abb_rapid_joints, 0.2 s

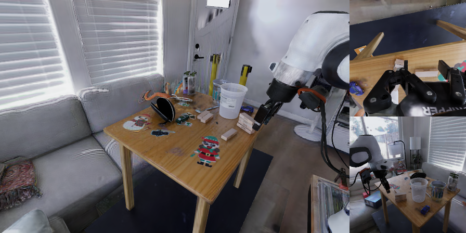R joints -3 -43 3 -157 2 126 13, 369 -3 82, 19 -1 -98, 25 97 4, 65. Camera 336 588 404, 48 -72 -50, -82 -57 2
MoveAbsJ [-3.3,-42.7,2.9,-157.0,1.9,125.7,13.4], vmax, fine, tool0;
g_MoveTo 65.4;

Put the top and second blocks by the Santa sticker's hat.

MoveAbsJ [-8.2,-34.0,2.9,-143.9,1.2,115.5,19.3], vmax, fine, tool0;
g_MoveTo 52.2;
